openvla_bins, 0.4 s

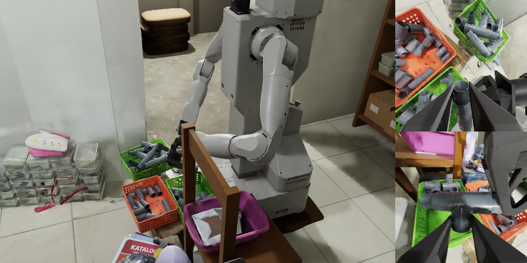R -77 181 1913, -1 88 -47, -98 -9 -15, 38. L -137 159 1866, -31 49 82, 27 -78 57, 30. Base. Camera 1411, 0 -83 -56

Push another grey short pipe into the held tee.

127 128 129 128 128 128 0 131 129 128 127 129 127 141 128 128 128
